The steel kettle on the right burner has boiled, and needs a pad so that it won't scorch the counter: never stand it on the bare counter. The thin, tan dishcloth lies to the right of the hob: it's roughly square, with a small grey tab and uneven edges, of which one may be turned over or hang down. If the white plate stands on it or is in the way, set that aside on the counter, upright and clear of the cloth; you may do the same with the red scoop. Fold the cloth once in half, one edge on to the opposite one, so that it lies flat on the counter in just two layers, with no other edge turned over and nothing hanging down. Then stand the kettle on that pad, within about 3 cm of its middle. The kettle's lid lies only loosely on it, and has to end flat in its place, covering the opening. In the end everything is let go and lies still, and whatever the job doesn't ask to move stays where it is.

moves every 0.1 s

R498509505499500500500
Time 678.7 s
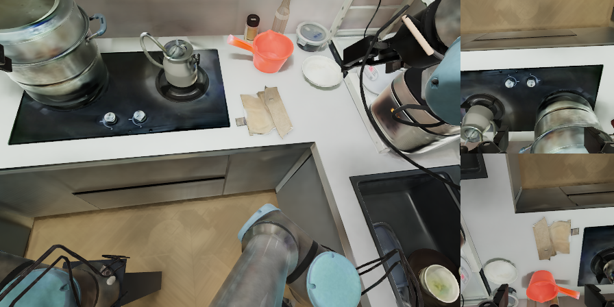C563 R572587339496588548400499494087 L401588327496588547400500491087

R497517510497499500500
R494535521494498499492
R491551531491497499492
R488567540489496498484
R486579547487496498484
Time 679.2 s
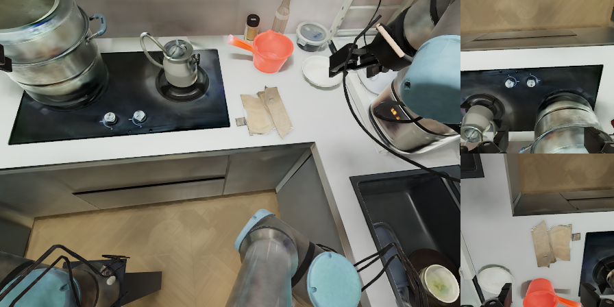C563 R570598346496591542400500491080 L401588327496588547400500491087

R484586551486496497484
R483590554485495497486
R482592555484495497486
R482594555484495497486
R482594555484495498486
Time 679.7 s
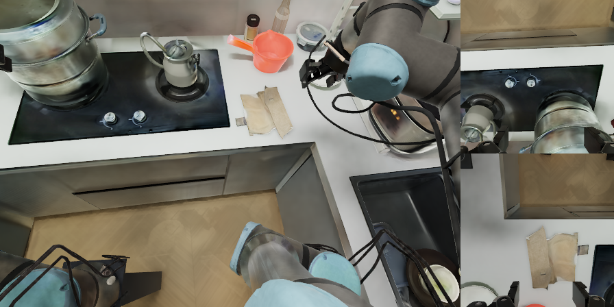C563 R565624362497596527401500486062 L401588327496588547400500491087

R482594555484495498486
R482593556485495498485
R482593556485495497486
R483593554485495497485
R484592553486495497487
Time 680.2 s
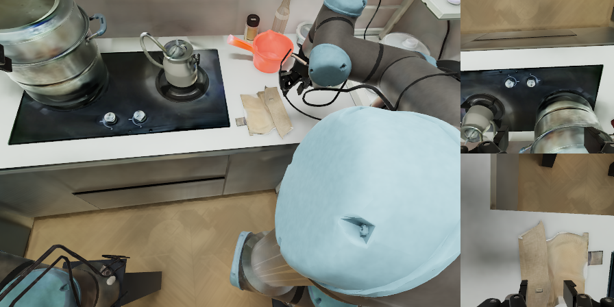C563 R560652378498599510402500481044 L401588327496588547400500491087

R486588545488496498490
R488585537490497498491
R492578526493498499500
R495571516495499499500
R497558509
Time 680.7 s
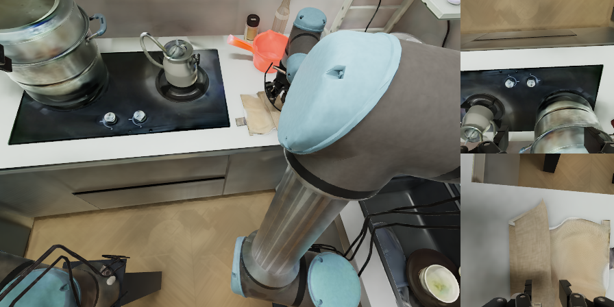C563 R557677389500600501402500478035 L401588327496588547400500491087

R499546505
R499531502
R499519501
R499511500
R500505500
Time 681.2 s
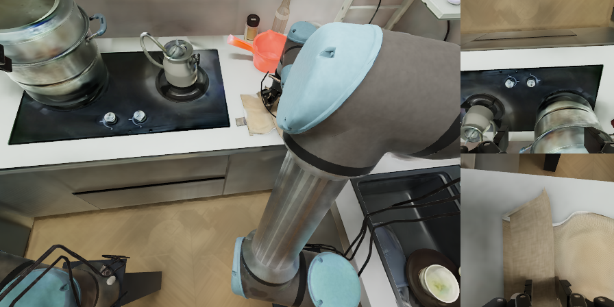C563 R557686389500600499402500478035 L401588327496588547400500491087

R500503500
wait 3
R500498500
R500498500
hold
hold
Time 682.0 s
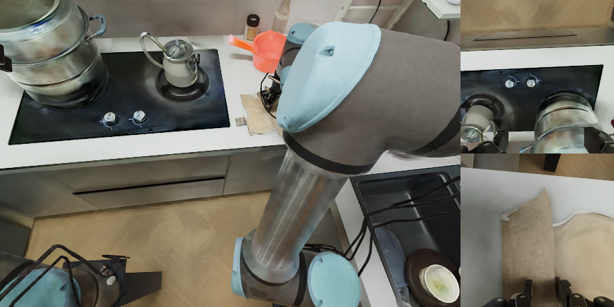C563 R557687389500600499402500478035 L401588327496588547400500491087

R500498501
R500498501
hold
hold
hold
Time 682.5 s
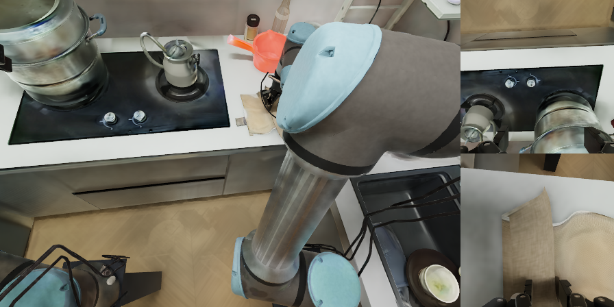C563 R557686390500600499402500478035 L401588327496588547400500491087

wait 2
R499501500
R499502499
R498503499
R498504499
R497504499
R497505498
R497505498
R497505498
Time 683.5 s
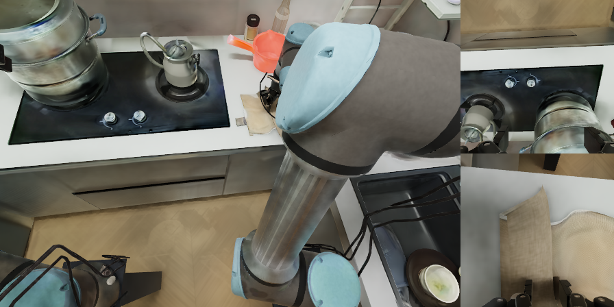C563 R556687390500600500402500478035 L401588327496588547400500491087

R497506498
R497506498
R497506498
R498505498
R498505499
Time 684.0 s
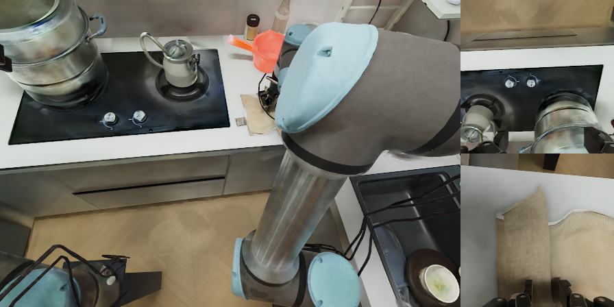C563 R555688389500600500402500478035 L401588327496588547400500491087

R499505499
R499506499
R500506499
R500506499
R500506499
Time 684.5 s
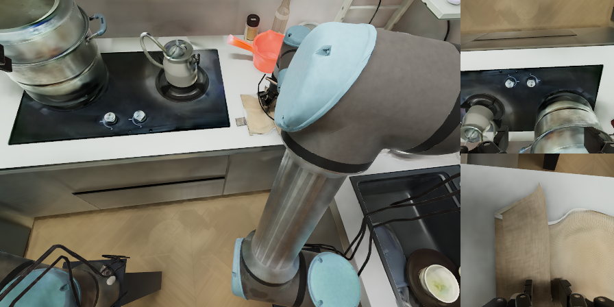C563 R555689389500600500402500478035 L401588327496588547400500491087

R500506499
R500507498
R500507498
R500507498
R500507499
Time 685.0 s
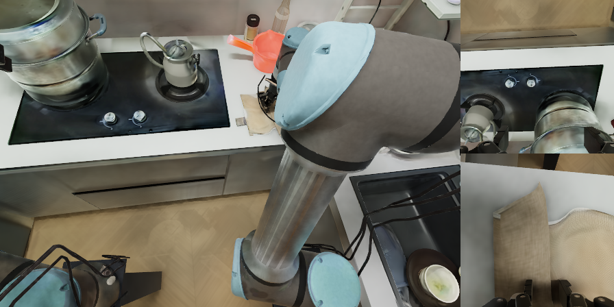C563 R555690389500600500402500478035 L401588327496588547400500491087

R500507499
R500507499
R500500500
R500500500
R500499500
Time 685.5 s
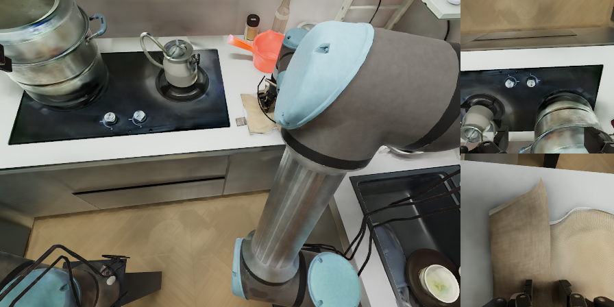C563 R555690390500600500402500478035 L401588327496588547400500491087

hold
R500497500
R500495499
R500496499500500500465
R500496499501500500465
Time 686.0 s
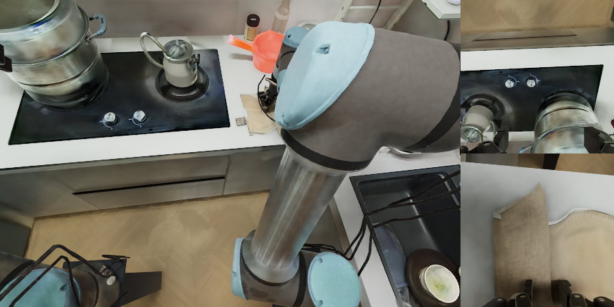C563 R555689390500600500402500478035 L401588327496588547400500491087

R500497500501500500465
hold
R500500499500500500478
R500500499500500500491
R500500499500500500491
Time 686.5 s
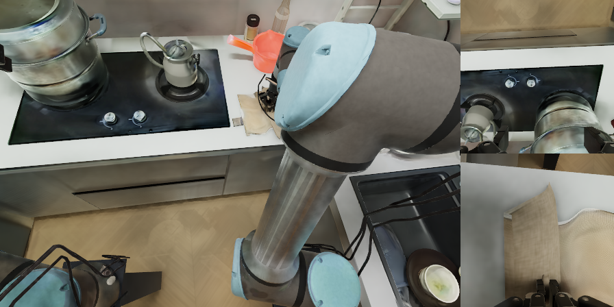C563 R555689389500600500402500478009 L401588327496588547400500491087

R500500499500500500491
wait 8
R505493502
R510486503
R518475505
R524466506
R524458506
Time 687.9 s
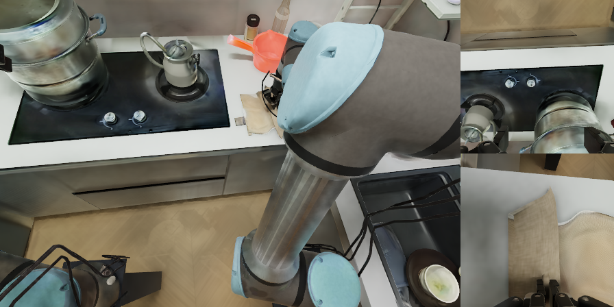C563 R558684390500600500402500478009 L401588327496588547400500491087

R523452505
R517449504
R511448502
R506455501
R502462500
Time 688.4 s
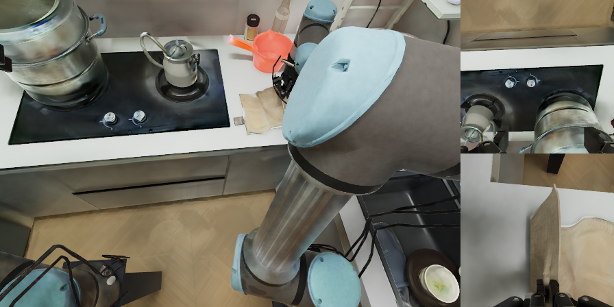C563 R563670391500600500402500478009 L401588327496588547400500491087

R501474500
R500484500
R500491500
R500495500
R500498500
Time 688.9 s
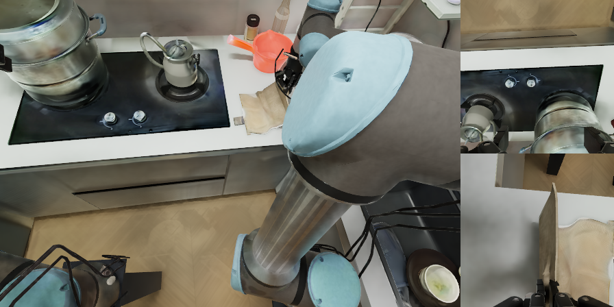C563 R563664391500600500402500478009 L401588327496588547400500491087

hold
hold
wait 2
R491499498
R482498496
R465498493
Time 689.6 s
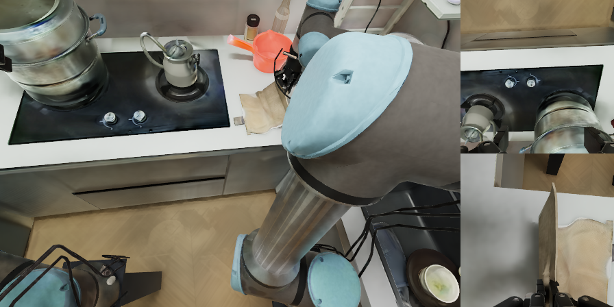C563 R562664391500600500402500478009 L401588327496588547400500491087

R450498489
R440505487
R434512485
R434524485
R436533486
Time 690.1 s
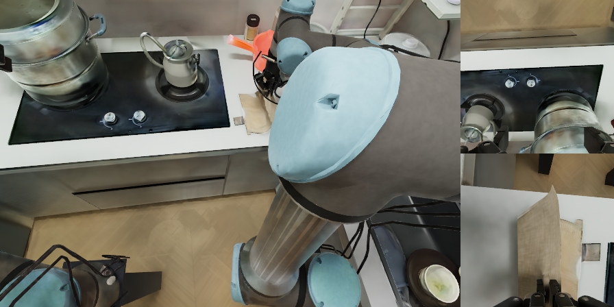C563 R545666388500600500402500478009 L401588327496588547400500491087

R443544487
R449554488
R460555490
R469555492
R479547494
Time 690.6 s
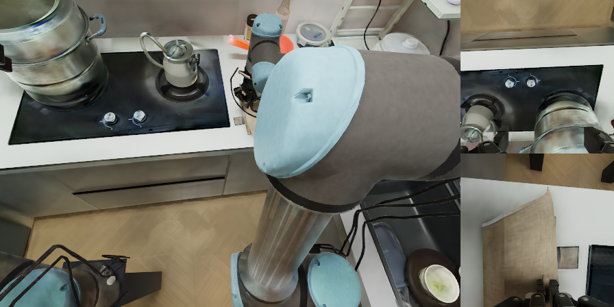C563 R530680385500600501402500478009 L401588327496588547400500491087

R486539495
R492527497
R495517497
R497510498
R498506498
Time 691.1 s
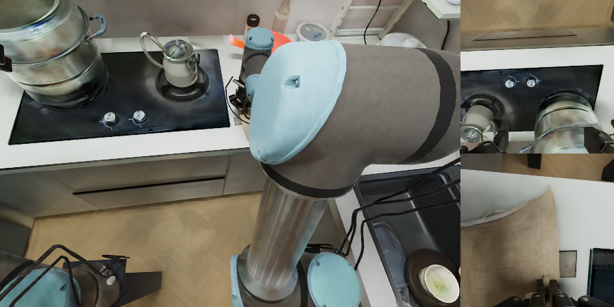C563 R528688384500600501402500478009 L401588327496588547400500491087

R499504499
R499503499
R500502499
hold
hold
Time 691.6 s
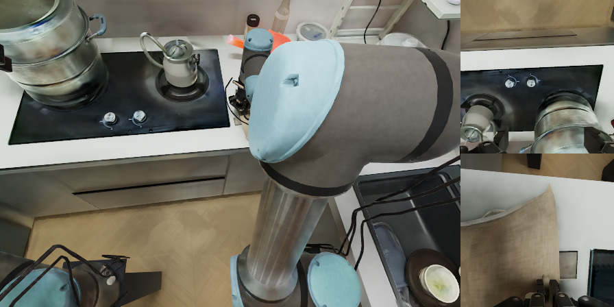C563 R528689384500600500402500478009 L401588327496588547400500491087

hold
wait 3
R500499500500501500521
R500499500500501500521
R500499500500501500521
R500499500500500500521
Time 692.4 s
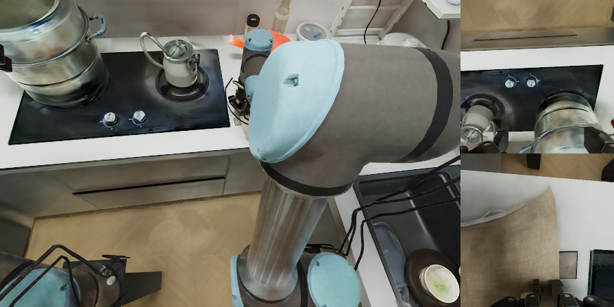C563 R528689383500600500402500479024 L401588327496588547400500491087

R500488500500500500511
R500477501
R493457503503499500500
R486442505505498499500
R463436510514496497500
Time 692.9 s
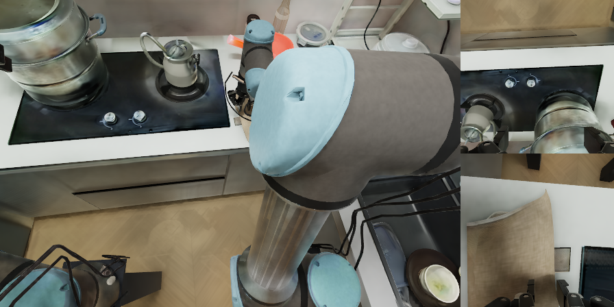C563 R526680384500600502402501478029 L401588327496588547400500491087

R442435515522493496500
R423438520530491494500
R411441523536489493500
R403444523538488493500
R400445524540488493500
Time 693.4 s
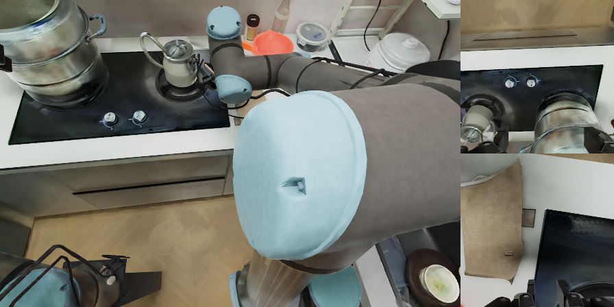C563 R504662390505595531405515471029 L401588327496588547400500491087

R397445524541488493500
R397446523541488493500
R397447523541488493500
R397447523540488493500
R406451520536489493500
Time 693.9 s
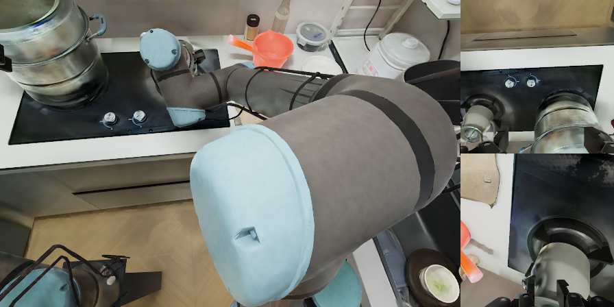C563 R474646398505573568411535470029 L401588327496588547400500491087

R415456517533490494500
R433466513525492495500
R448474510520494496500
R466484506513496498500
R480491503508498499500
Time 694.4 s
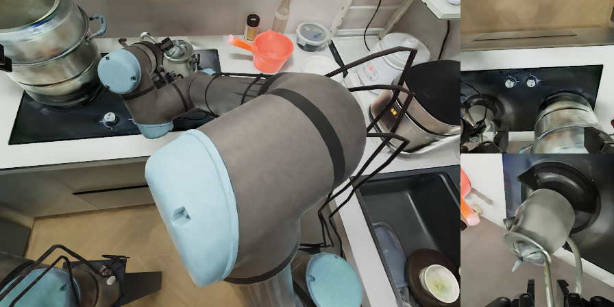C563 R455636402502553585415546474029 L401588327496588547400500491087

R489496502504499499500
R494498501
R497499501
hold
hold
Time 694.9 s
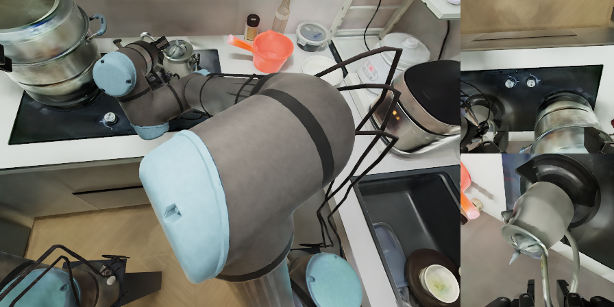C563 R453635402502551586416547474029 L401588327496588547400500491087

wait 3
R500505506
R500509512
R500517525
R501523537
R501526542
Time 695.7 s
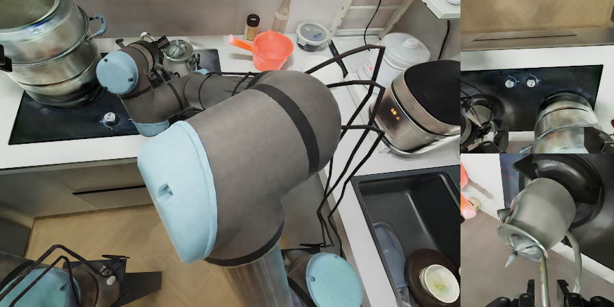C563 R452639407502550586416547474029 L401588327496588547400500491087

R501526543
R501522537
R501518530
R501512520500499500470
R501507512500499500470
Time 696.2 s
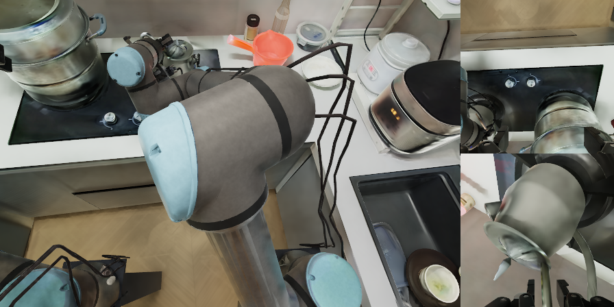C563 R452645417502550586416547474029 L401588327496588547400500491087

R501503507500499500470
R501501503
R501500502500500500484
R501500501500500501488
R501500501500500500488
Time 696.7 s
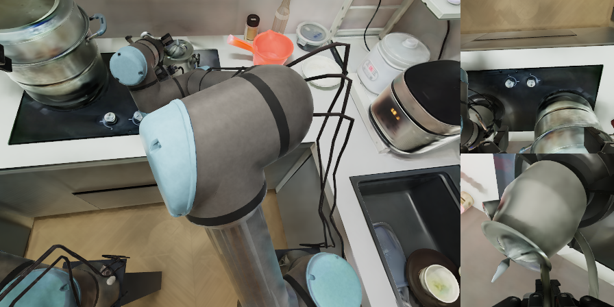C563 R453645418501550586416547473012 L401588327496588547400500491087

R501500500500500500488
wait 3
R500492499
R500483499501500498490
R500477499501500497490
R500471500501500496490
R499474500502500497490
R499480500
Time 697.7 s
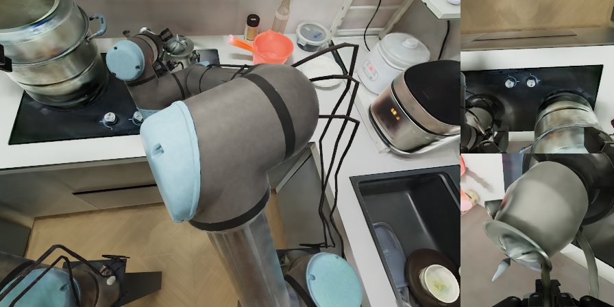C563 R453641418503550586417550473012 L401588327496588547400500491087

R499486500
R499490500
R499492500
R499493500
R499496500
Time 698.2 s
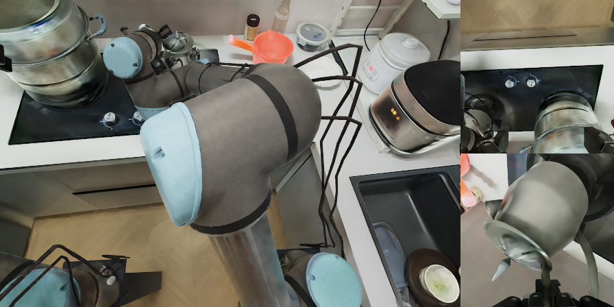C563 R453638418503549587418551474012 L401588327496588547400500491087

R499498500
hold
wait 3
R508502497
R515502493
R530502486
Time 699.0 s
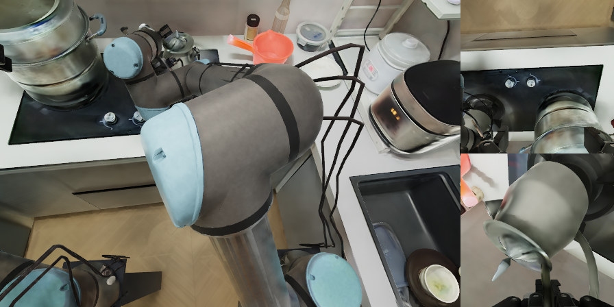C563 R454638418503549587418551474012 L401588327496588547400500491087

R544502480499501500490
R560502473
R572503467
R582503462500501501490
R587504459
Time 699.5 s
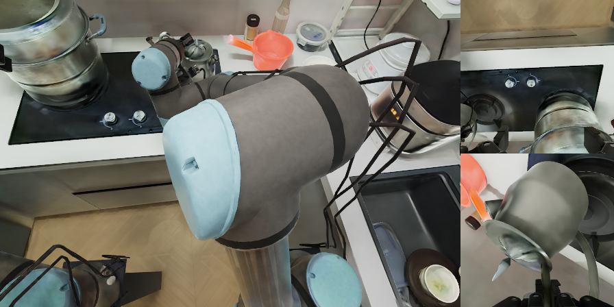C563 R472639410503550587417550475012 L401588327496588547400500491087

R590504457500502501490
R592504456
R592504456
R592504456
R588505457500501500490
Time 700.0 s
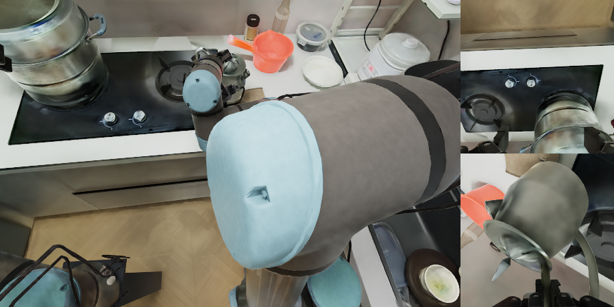C563 R499639398504550587417550476012 L401588327496588547400500491087

R584507459500501501490
R572511464
R562515469
R545522477
R530527484
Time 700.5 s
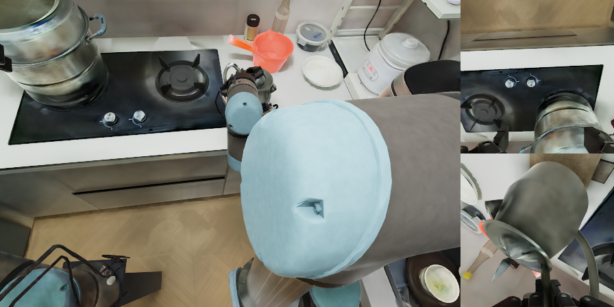C563 R520643388505550587416549477012 L401588327496588547400500491087

R518527490
R509527494
R505521497
R502514498
R501509499
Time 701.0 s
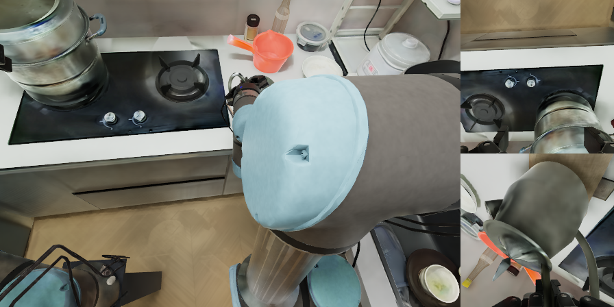C563 R524649386505549587416549477012 L401588327496588547400500491087

R501506499
R501504499
R501503499
R501503500
R500502500
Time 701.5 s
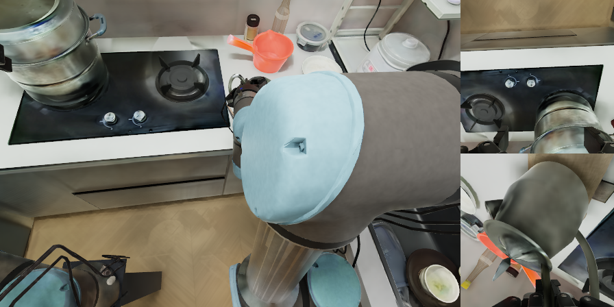C563 R524650386505550587416549477012 L401588327496588547400500491087

hold
hold
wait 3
R500507500
R501514500
R501518500
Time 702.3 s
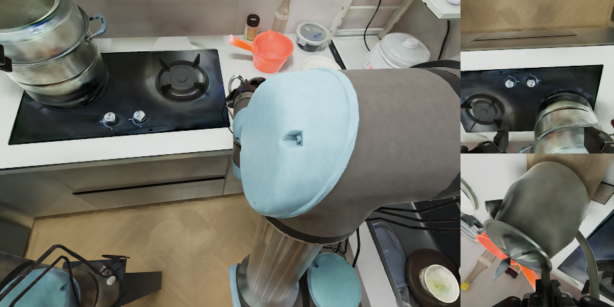C563 R524652386505550587416549477012 L401588327496588547400500491087

R501519500
R501515500
R501510500
R501506500
R501503500
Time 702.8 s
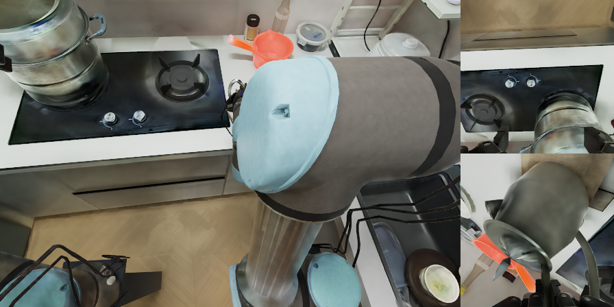C563 R524656386505550587416549477012 L401588327496588547400500491087

hold
hold
hold
hold
R500501499499501500517
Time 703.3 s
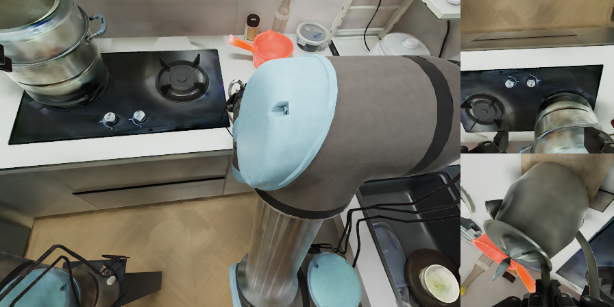C563 R524656386505550587416549477012 L401588327496588547400500491087

R500501499499501500517
R500501499499501500517
R499501500500501500517
R498494491500500500509
R498488483
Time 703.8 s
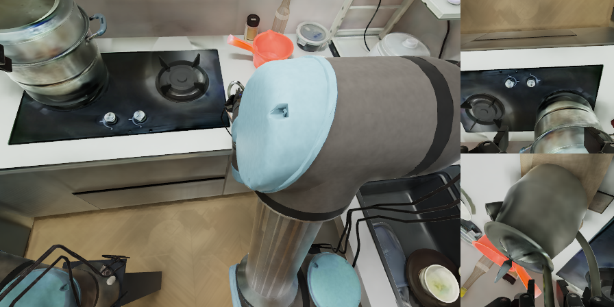C563 R524656385506550586416549477029 L401588327496588547400500491087

R497477464
R496468447
R496462440
R496460437
R497466446
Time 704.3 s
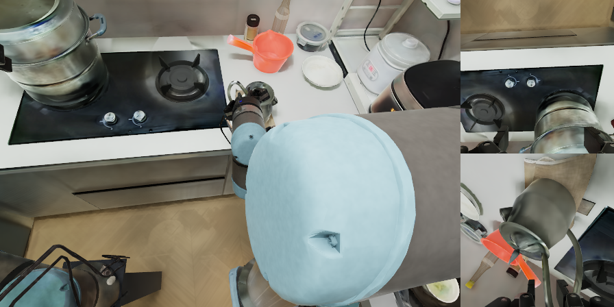C563 R523646371505550586416549477029 L401588327496588547400500491087

R497473456
R498483471
R499490482
R499495491
R500498495
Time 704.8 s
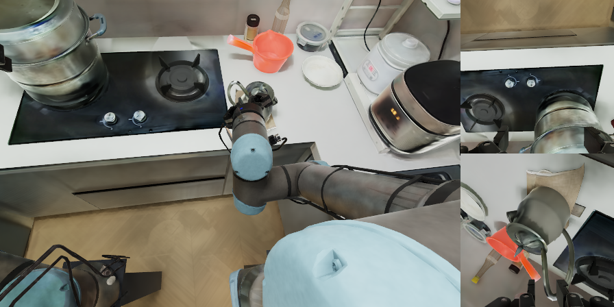C563 R523641363505550586416549477029 L401588327496588547400500491087

R500499498
hold
hold
hold
hold
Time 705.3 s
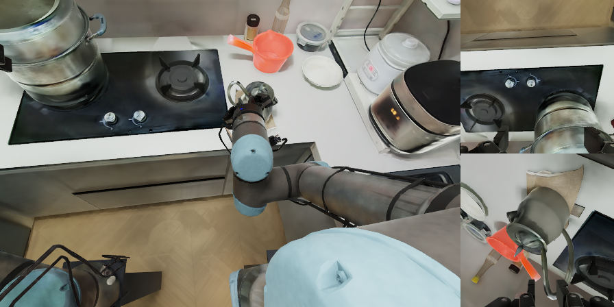C563 R523641362505550586416549477029 L401588327496588547400500491087

hold
hold
hold
hold
hold
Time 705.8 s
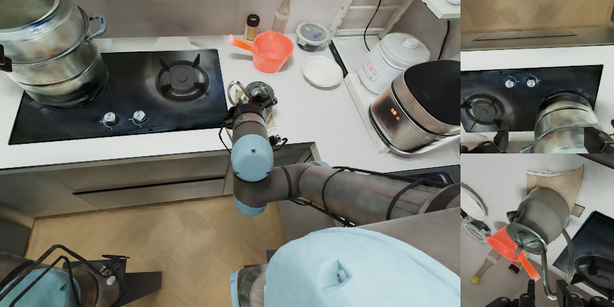C563 R523641362505550586416549477029 L401588327496588547400500491087

hold
hold
hold
hold
hold
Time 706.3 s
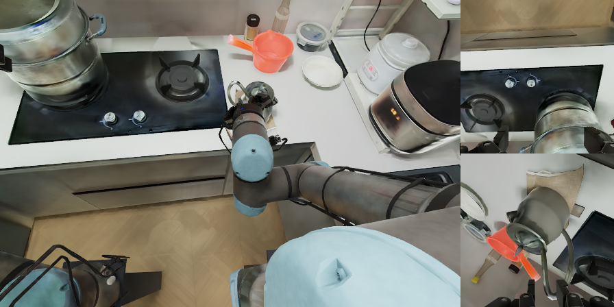C563 R523641362505550586416549477029 L401588327496588547400500491087

done
